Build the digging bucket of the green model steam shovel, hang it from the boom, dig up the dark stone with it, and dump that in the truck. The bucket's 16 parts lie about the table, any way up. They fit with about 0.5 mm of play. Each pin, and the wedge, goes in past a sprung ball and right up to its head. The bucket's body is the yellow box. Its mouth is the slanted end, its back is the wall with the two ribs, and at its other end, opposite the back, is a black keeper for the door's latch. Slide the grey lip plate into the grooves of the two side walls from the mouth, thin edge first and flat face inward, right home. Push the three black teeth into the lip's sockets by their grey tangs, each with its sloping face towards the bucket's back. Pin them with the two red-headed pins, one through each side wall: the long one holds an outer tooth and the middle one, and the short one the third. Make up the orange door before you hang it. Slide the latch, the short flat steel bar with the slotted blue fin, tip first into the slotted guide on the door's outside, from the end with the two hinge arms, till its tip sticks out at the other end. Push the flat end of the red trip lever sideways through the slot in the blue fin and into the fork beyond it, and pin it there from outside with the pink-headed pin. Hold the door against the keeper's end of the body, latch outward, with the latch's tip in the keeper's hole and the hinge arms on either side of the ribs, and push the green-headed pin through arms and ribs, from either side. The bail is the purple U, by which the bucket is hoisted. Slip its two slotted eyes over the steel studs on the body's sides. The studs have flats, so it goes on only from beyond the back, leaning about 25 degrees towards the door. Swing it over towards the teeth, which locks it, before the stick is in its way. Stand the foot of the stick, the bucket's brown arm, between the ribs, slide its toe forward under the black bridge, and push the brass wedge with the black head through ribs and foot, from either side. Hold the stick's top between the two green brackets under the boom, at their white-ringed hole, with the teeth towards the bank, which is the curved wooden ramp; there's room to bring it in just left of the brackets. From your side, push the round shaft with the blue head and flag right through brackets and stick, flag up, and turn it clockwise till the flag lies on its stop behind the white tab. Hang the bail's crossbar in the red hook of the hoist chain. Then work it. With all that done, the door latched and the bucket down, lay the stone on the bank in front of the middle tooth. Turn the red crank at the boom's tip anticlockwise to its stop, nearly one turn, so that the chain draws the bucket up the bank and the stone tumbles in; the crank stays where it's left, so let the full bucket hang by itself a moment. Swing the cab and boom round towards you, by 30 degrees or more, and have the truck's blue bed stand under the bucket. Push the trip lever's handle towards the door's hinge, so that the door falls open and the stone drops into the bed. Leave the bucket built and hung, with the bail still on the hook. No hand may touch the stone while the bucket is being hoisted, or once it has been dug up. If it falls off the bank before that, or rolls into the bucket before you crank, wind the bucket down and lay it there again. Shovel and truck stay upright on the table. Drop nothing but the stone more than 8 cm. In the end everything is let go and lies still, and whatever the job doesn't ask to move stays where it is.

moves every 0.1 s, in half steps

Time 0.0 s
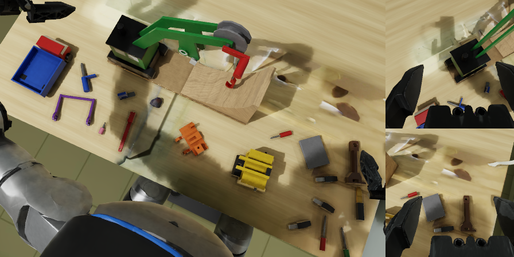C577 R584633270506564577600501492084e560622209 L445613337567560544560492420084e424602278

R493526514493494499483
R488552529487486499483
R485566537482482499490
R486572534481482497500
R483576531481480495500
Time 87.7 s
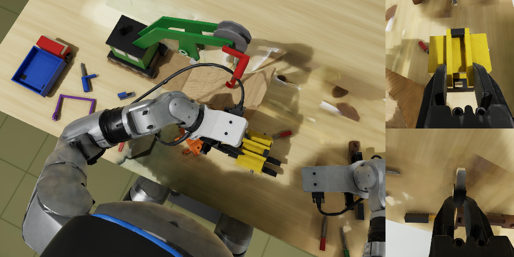C577 R583674255505600497503503600012e565611219 L528653276579553470464502407028e451636278

R474492474503544503490
R477492477505546502490
R477492477505546502490
R480492474503546501490
R478494474503546501490
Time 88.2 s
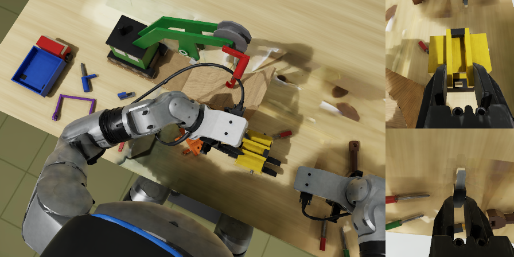C577 R577674247503600496535503593012e565611210 L528653276579553470464502407028e451636278

R481494475504546500490
R488494486504530500490
R494502492504522500490
R495510493502516499490
R495516489500516500490
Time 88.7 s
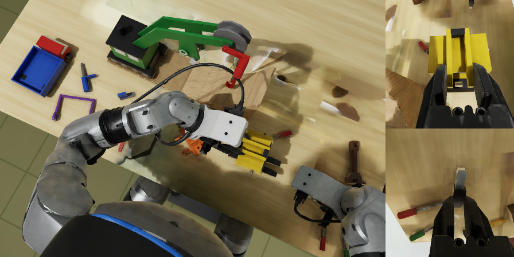C577 R574675244503600496554502584012e565611207 L528653276579553470464502407028e451636278

R492512492503512501490
R496514495503508501490
R497514499
R501514502
R501514497
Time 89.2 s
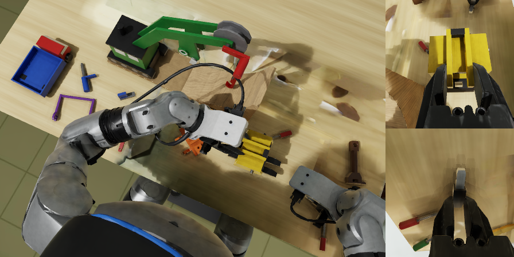C577 R573678243502600497558501582012e564613206 L528653276579553470464502407028e451636278

R498510496
R501506497
hold
hold
hold
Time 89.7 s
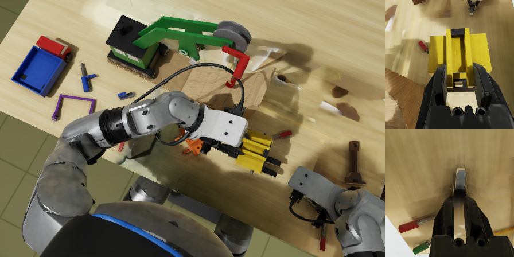C577 R573679243502600497558501582012e564613206 L528653276579553470464502407028e451636278

hold
R501496497500500500517
R499494498501500502517
R498494501511502515514
R495496504521502528500
R496496506526502537500
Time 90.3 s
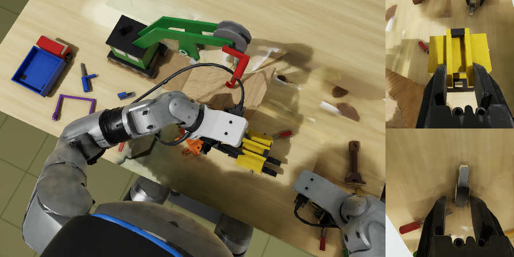C577 R573679242493600503558502581028e564613204 L528653276579553470464502407028e451636278

R496496512530502540500
R494496511531502539500
R492498512532502541500
R490498508532502541500
R490498506530500541500
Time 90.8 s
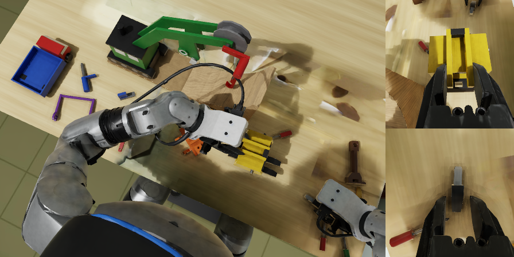C577 R572680244466591524559501581028e562616204 L528653276579553470464502407028e451636278

R493498503520500526500
R493500499508500514500
R496500495
R497500497
R497500497
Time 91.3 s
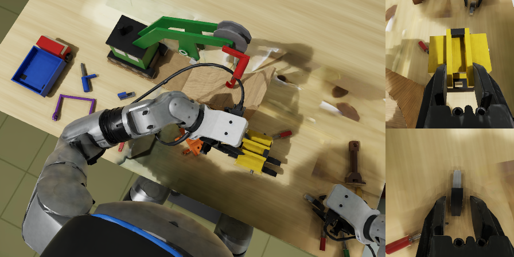C577 R571680245459586529559500581028e562619206 L528653276579553470464502407028e451636278

R495500498
R495500498
R497500497
R497500497
R497500497
R497500497
R497500497
R495500498
R497500497
R497500497
R497500497
R497500497
R497500497
R495500498
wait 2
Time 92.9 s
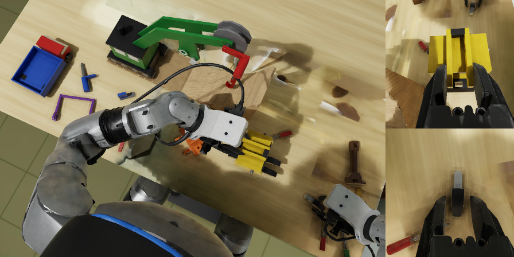C577 R571680245458586529559501581028e562619206 L528653276579553470464502407028e451636278

hold
hold
hold
hold
R502500499500500500477
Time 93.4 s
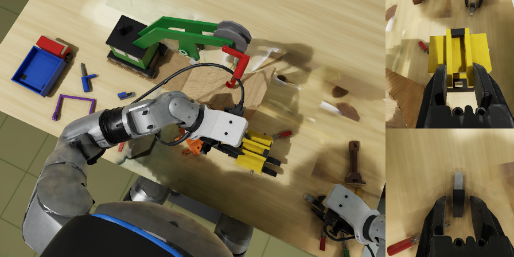C577 R571680245458586529559501581023e562619206 L528653276579553470464502407028e451636278

R502500499500500500477
R502500499500500500488
R500500500500500500494
R500500500500500500494
R502500499500500500494
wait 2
